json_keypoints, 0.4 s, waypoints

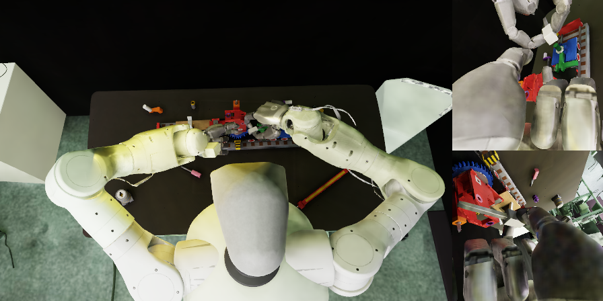R 422 -47 249, -9 44 -90, -93 -35 -8, 11, tips -28 -87 194, -25 -103 195, -15 -76 99, 4 -80 92, 22 -87 79. L 430 5 253, 27 -96 -10, -2 10 -99, 27, tips -34 86 194, -32 120 193, -12 79 97, 5 80 91, 24 86 80. Camera 3 52 1301, 32 -1 -95, -7 -100 -1
{"right": {"points": [432.3, -99.2, 356.4, 436.2, -41.5, 250.1, 406.9, -52.4, 247.7], "thumb": [-28.0, -87.0, 194.4], "index": [-25.5, -103.2, 195.1], "middle": [-15.5, -75.7, 99.5], "ring": [3.7, -80.2, 92.1], "little": [22.1, -87.1, 79.0]}, "left": {"points": [396.9, 119.6, 265.4, 429.4, 7.2, 230.1, 430.3, 2.5, 276.4], "thumb": [-33.9, 86.5, 194.1], "index": [-32.0, 120.2, 193.3], "middle": [-12.3, 79.2, 97.4], "ring": [5.3, 80.3, 91.2], "little": [24.5, 85.6, 80.4]}}

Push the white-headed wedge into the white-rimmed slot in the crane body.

{"right": {"points": [436.0, -91.6, 356.6, 435.1, -36.2, 249.4, 413.4, -44.8, 247.7], "index": [-25.4, -103.1, 195.1], "middle": [-15.4, -75.6, 99.5], "ring": [3.8, -80.2, 92.2]}, "left": {"points": [396.8, 119.6, 265.3, 429.4, 7.3, 229.0, 430.3, 2.4, 277.4], "thumb": [-33.9, 86.7, 194.0], "index": [-31.7, 119.4, 193.0], "middle": [-12.2, 79.1, 97.4]}}
